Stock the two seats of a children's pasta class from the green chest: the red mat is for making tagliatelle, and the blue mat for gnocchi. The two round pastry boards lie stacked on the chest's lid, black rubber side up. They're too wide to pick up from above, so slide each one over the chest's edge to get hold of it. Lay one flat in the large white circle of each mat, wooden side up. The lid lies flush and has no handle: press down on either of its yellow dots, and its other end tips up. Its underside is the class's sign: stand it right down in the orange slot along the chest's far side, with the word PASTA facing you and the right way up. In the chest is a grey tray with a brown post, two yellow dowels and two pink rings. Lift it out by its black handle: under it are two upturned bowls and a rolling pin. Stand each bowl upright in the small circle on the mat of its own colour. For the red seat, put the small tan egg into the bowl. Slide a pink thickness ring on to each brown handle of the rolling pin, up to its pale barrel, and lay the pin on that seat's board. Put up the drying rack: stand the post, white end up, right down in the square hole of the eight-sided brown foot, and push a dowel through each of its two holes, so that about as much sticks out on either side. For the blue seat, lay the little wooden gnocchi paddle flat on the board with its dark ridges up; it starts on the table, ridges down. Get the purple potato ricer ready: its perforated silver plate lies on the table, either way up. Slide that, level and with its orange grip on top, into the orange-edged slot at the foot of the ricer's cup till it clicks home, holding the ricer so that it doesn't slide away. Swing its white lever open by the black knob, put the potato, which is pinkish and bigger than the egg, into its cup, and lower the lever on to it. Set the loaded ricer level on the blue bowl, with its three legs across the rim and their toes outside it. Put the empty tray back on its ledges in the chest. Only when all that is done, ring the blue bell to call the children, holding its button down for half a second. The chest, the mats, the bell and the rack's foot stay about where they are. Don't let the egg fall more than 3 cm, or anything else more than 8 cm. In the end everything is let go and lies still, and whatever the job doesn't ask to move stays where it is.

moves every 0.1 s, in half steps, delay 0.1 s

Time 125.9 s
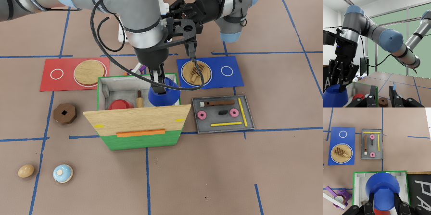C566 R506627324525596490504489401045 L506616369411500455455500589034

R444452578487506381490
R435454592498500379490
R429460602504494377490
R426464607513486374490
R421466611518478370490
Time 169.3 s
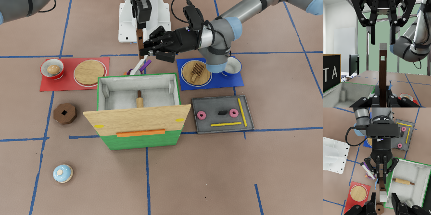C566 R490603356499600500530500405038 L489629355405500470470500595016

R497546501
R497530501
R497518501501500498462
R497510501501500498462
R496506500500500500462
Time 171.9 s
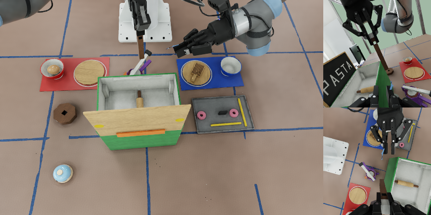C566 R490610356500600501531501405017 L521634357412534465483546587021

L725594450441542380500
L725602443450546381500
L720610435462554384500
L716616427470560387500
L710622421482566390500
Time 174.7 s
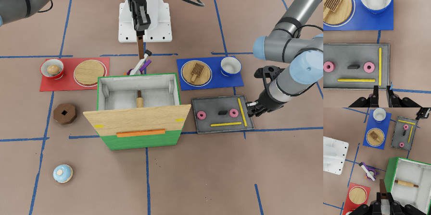C566 R490610356500600501531501405017 L597685326500600500600500509021

L495604490
L496586495
L496570500
L496548502
L496530502
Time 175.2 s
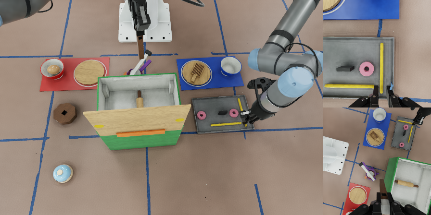C566 R490610356500600501531501405017 L597699324500600500600500510021

L496518502500500500479
L496510502500500500479
L496506502500500500479
hold
L499500502500500500489
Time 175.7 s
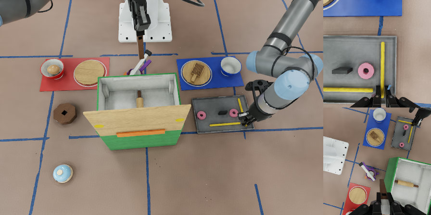C566 R490610356500600501531501405017 L596702324500600500600500510009

L499498502500500500493
L501498503500500500493
L501498503500500500493
L501484503
L501470503
L497430501495500504493
L493394496489500510493
L472358485471496527493
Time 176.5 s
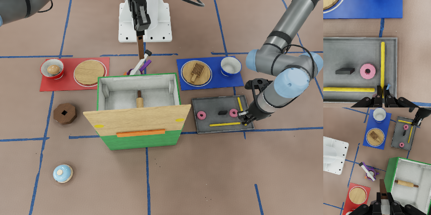C566 R490610356500600501531501405017 L595699325499600499600501509007

L447334479456494543493
L411316468449492558493
L384304463449490567493
L357300460453490572493
L341302459459492573493
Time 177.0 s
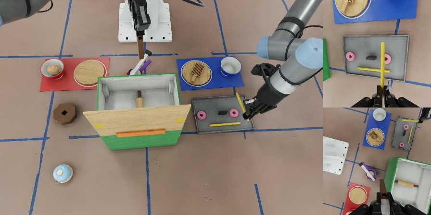C566 R490610356500600501531501405017 L585676321478595479596525510007

L329308461465492575493
L320312463469494575493
L311318466475496577493
L307324469479498579493
L300334476484502582493
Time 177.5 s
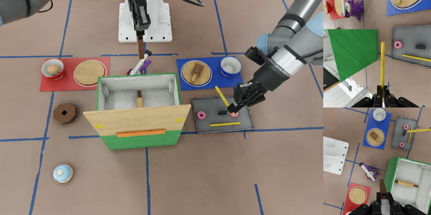C566 R490610356500600501531501405017 L559649315445574461579561506007

L293340484487504584493
L287350496491508589493
L283358508495512594493
L288378525500516597493
L295394541505520598493
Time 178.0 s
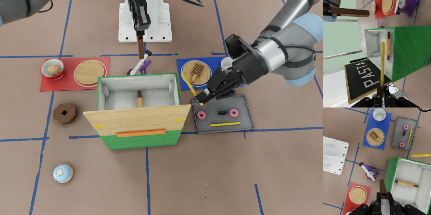C566 R490610356500600501531501405017 L528626312418541459545589499007

L331420552506520584493
L361442559508520571493
L406462559505514548493
L438478558502510530493
L463486543502504515493
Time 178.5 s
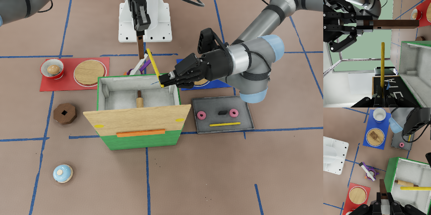C566 R490610356500600501531501405017 L503615320405505468505600499007

L480492528500502507493
L490494515
L497496508
L501498503
hold
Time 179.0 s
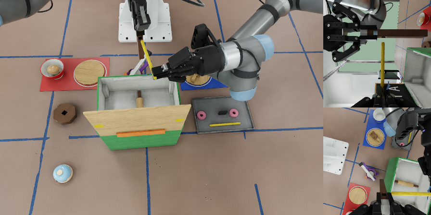C566 R490610356500600501531501405017 L499614324405500469500600500007

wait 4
L496502502
L493504507
L491504511
L490506515
L489504517
L492504516
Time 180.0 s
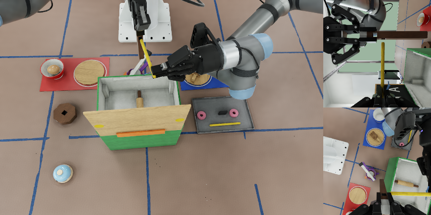C566 R490610356500600501531501405017 L499614325405500469500600500007

L492502516
L493502515
L494502513
L495502511
L496502510
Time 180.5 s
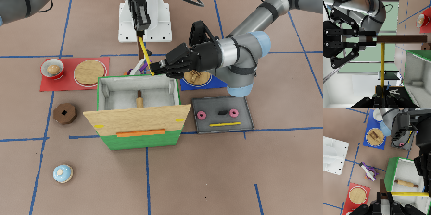C566 R490610356500600501531501405017 L498614327405500469500600500007

L497500508
L497500505
hold
hold
hold
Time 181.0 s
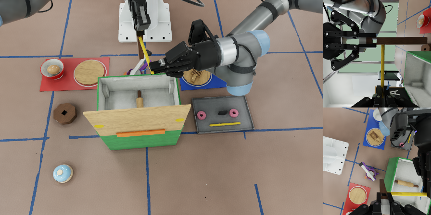C566 R490610356500600501531501405017 L498614328405500469500600500007

L497502505
L496500510
L494500520
L492500528
L488500538
L486500545
L484500551
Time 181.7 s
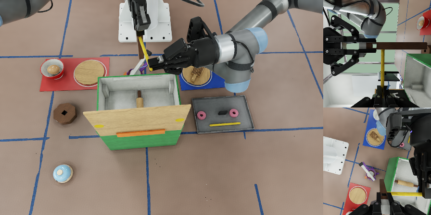C566 R490610356500600501531501405017 L497614331405500469500600500007

L483500553
L482500555
L482500555
L484500551
L486500545
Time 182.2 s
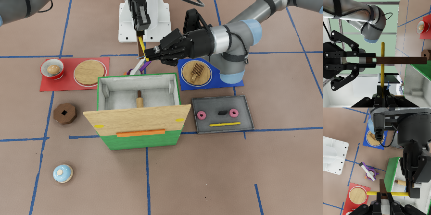C566 R490610356500600501531501405017 L494614339405500469500600500007

L489500533
L493500522
L497500512500500500515
L499500506500500500515
L499500502500500500515
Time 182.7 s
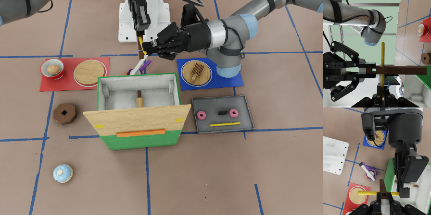C566 R490610356500600501531501405017 L493614344405500469500600500007

L500500500500500500515
L500500500500500500510
hold
hold
hold
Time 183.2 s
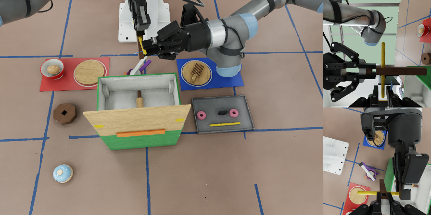C566 R490610356500600501531501405017 L492614344405500469500600500022

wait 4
L514500500
L528500496
L561500496504500498500
L590500493510500495500
L603506489526498485500
L608512490541496476500
L629534482565490460500
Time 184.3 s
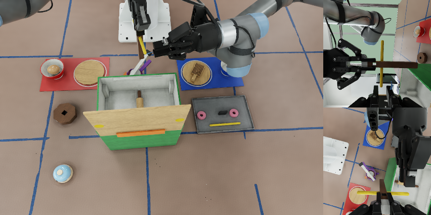C566 R490610356500600501531501405017 L501615344405504470503600504022

L649552478585484447500
R500500500500506500490 L673580469598474438500
R500500500500514500490 L693600463606466432500
R500500500500534500490 L704620458603458430500
R500500500500554500490 L707634455600452431500
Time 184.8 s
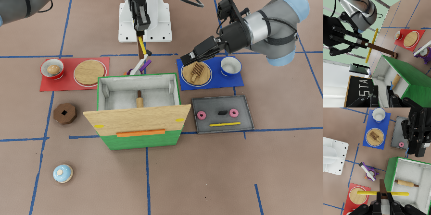C566 R490610356500600501528501404017 L523625340414542471527585545022

R498500499500578500490 L707644453592446433500
R498500499499598502490 L704652453585442433500
R498500499499614502490 L700658453576436432500
R498500499499622502490 L694662454570434430500
R498500499499626502490 L690668454563430429500
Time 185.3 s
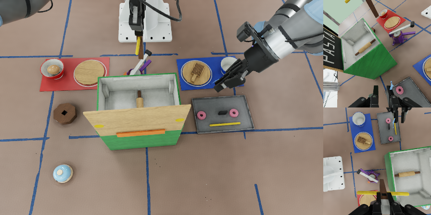C566 R490610356500600501488501401017 L553647332444580481531542585022

R500500500497628501490 L687674457558426426500
R499500502498628499490 L669664460548428427500
R499500502498630499490 L654654465542432429500
R499500502500620500490 L622622475532444442500
R498500499500610500490 L591596484524456454500
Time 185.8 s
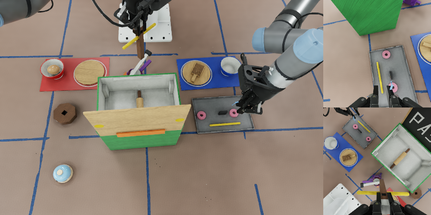C566 R490610356500600500429500429017 L580672325483598493506508600022

R498500499500586500490 L559562489515472469500
R498500499500566500490 L534536495509482482500
R498500499500542500490 L518520497504492490500
R500500500500526500490 L508510498501496494500
R500500500500514500490 L503504499
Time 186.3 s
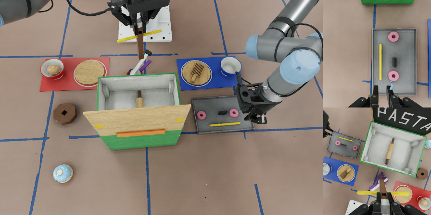C566 R490610356500600500406500465017 L589681324499600500491500600022

R500500500500506500490
hold
hold
hold
hold
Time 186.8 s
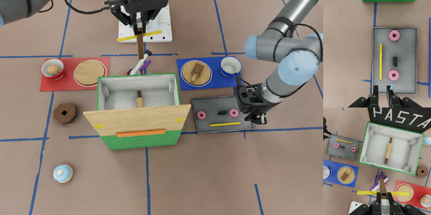C566 R490610356500600500405500470017 L589682324501600500491500600022

hold
L496516500
L492530497
L488568497
L483600497
L485606498
L489602498
L494584499
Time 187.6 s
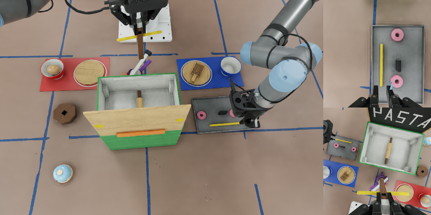C566 R490610356500600500405500469017 L587692324501600500491500600022

L497568501
L500546500
L500528500
L500516500500500500478
L500508500500500500478
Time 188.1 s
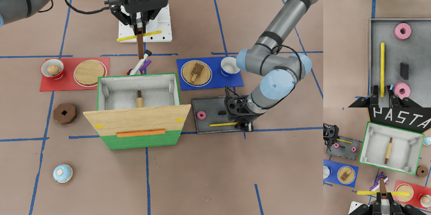C566 R490610356500600500405500469017 L587701323501600500491500600022

L500504500500500500478
hold
L500502500500500500488
L500500500500500500493
L500500500500500500493
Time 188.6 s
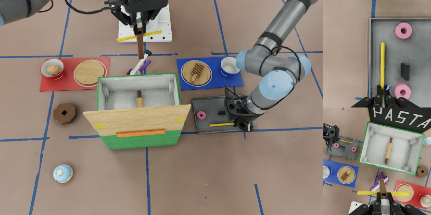C566 R490610356500600500405500469017 L587702323501600500491500600007

L502500501500500500493
L502488501
L502474501
L500442500500504504493
L498412499497506508493
L493396493492518521493
L484390492486528534493
L460368484476546549493
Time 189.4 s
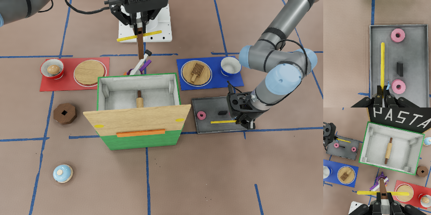C566 R490610356500600500405500469017 L586694323497600499494501600007

L437348477465558563493
L409326471456566569493
L388312468451568571493
L372306467446566568493
L360306467442562565493
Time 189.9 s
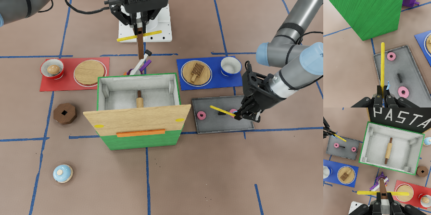C566 R490610356500600500405500469017 L575672319464593487519520596007

L350308468440558562493
L342312469437552559493
L334318474435548558493
L328322477432544556493
L322328483427540556493
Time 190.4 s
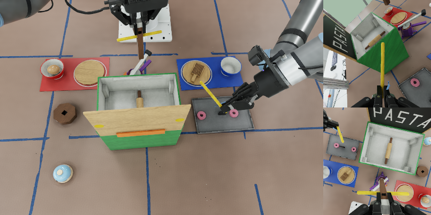C566 R490610356500600500405500469017 L551644314432570477532557576007

L312336491424538556493
L305346505416532558493
L299356516411530560493
L310382532411522560493
L324404543413516556493
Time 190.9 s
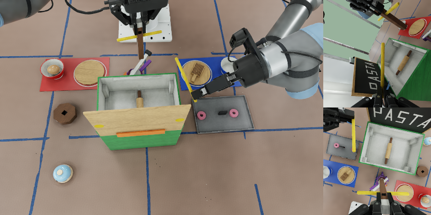C566 R490610356500600500405500469017 L523620313411535470522589539007

L359430551428510547493
L389452556442506537493
L423470555461504525493
L450482554477502514493
L470490540487500509493
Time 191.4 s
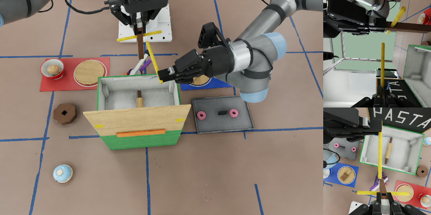C566 R490610356500600500405500469017 L502610320405503469502600505007

L483494527495500504493
L492498516
L497498508
hold
hold
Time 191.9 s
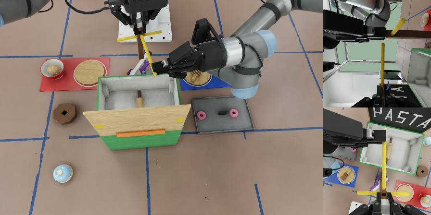C566 R490610356500600500405500469017 L499609324405499469499600501007

hold
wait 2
L497502505
L494504510
L493504512
L493504515
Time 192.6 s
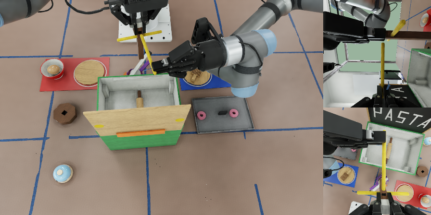C566 R490610356500600500405500469017 L499609325405499469499600501007

L493502515
L493502515
L493500515
L494500513
L495500511
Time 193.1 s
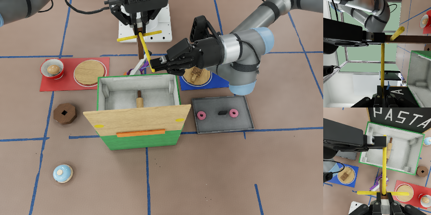C566 R490610356500600500405500469017 L498610327405499469499600501007

L496500510
L497500508
L499500506
hold
hold
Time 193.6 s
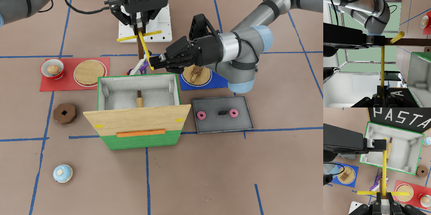C566 R490610356500600500405500469017 L498610329405499469499600501007

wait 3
L498500503
L497500508
L494500517
L492500528
L488500538
L486500545
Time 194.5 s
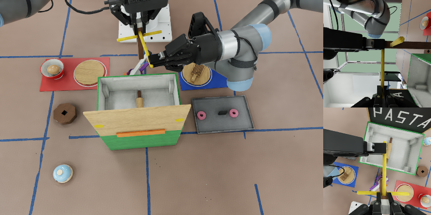C566 R490610356500600500405500469017 L497610331405499469499600501007

L484500551
L483500553
L482500555
L482500555
L484500551
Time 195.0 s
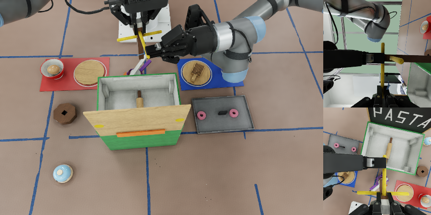C566 R490610356500600500405500469017 L495610338405499469499600501007

L486500545
L490500531
L494500520
L497500512500500500515
L499500506500500500515
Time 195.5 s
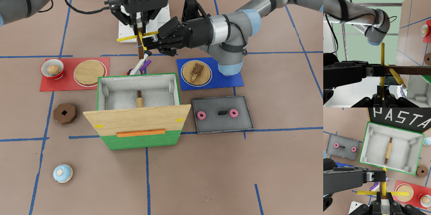C566 R490610356500600500405500469017 L493610344405499469499600501007

L499500502500500500515
L500500500498500499515
L500500500498500499510
hold
hold
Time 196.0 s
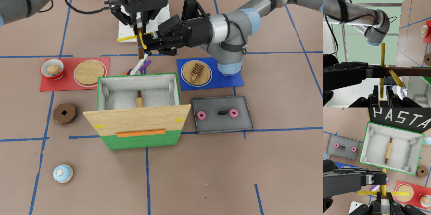C566 R490610356500600500405500469017 L493610345405499469499600501022

hold
L513500499
L524500499
L554500496503500499530
L580500493506500499530
L590506493518498490530
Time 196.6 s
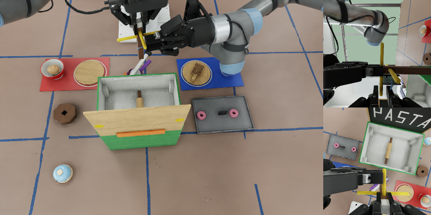C566 R490610356500600500405500469017 L495610345405500469500600501022

L590510493529498483530
R487504499 L592528489549494471520
R474508496500496500490 L597542488565492460505
R439520488500490500490 L610580482585482447500
R407528479500486500490 L623612478601474436500
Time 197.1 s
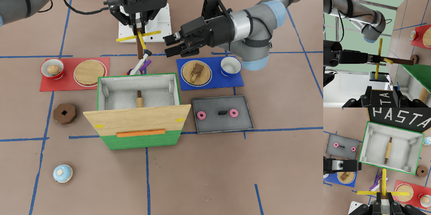C566 R489610356500600501405500469017 L508613344406516469511598519052

R364540469500478500490 L627646474608462429500
R329550461500474500490 L631670471611454425500
R305560453500470500490 L628686469604444424500
R291564449498468499490 L625696470597438424500
R284570445498466499490 L619702468588432423500
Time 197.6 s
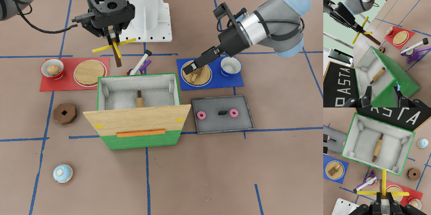C566 R469617352500600501409500458017 L526635339426563475533565568052

R281574443498464499490 L615706471580426421500
R283580439500464500490 L608698471573422418500
R284584438501462498490 L606694474565418416500
R292594436501460498490 L593666480554424421500
R300602436501458498490 L581640484543432428500
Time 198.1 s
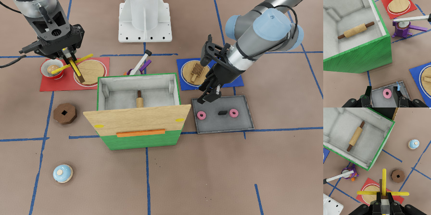C566 R437629343500600501418500442017 L543666334467594488517518597052

R331610439498456499490 L561602489531446444500
R358618444498454499490 L545572493520460456500
R408620454498456499490 L529544495513474472500
R450620464500456500490 L517526496506484483500
R483620475500464500490 L508514498504492490500
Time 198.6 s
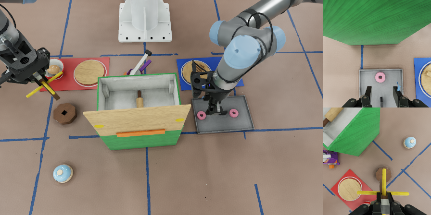C566 R413645334501600500434501425017 L552681332497600499494501600052

R504622486500470500490 L503508499501496494500
R510608492500480500490
R508592495500486500490
R504564498500492500490
R501540498
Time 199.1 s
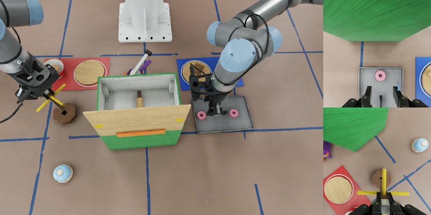C566 R413662332501600500445501417017 L553682332501600500491500600052

R500522500
R500512500
R500506500
hold
hold
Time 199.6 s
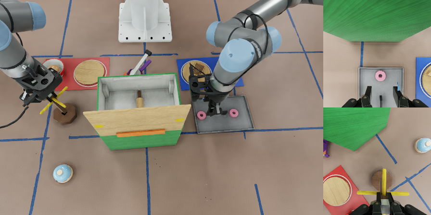C566 R413665332501600500446501416017 L553682332501600500491500600052

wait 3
R496506500 L500514500
R493512500500504500490 L498530499
R494518499 L495568497
R496520500 L492600497
R497520501 L490604496
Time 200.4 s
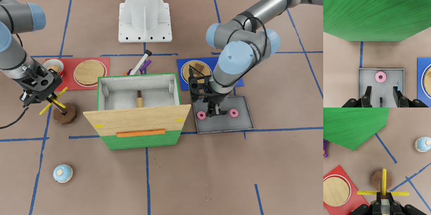C566 R413667331501600500446501416017 L552686332501600500491500600052

R500520500 L490600496
R500522500 L494582499
R500524500 L497566498
R500526500 L498546499
R500528500 L498528499
